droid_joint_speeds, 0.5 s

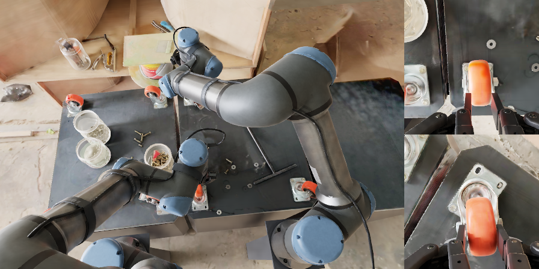R joints -57 -136 -79 -55 90 -1, 678 3 93, -1 0 -100, 55 -84 0, 37. L joints -116 -88 -145 -37 90 -25, 234 21 139, 0 0 -100, -1 -100 0, 24. Camera -16 11 1074, 43 -3 -90, -10 -100 -2

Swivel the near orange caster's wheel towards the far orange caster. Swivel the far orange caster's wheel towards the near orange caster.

[0.03, 0.00, 0.00, 0.00, -0.01, 0.76, 0.59, 0.00, -0.01, 0.00, 0.01, 0.00, 0.00, 0.72]
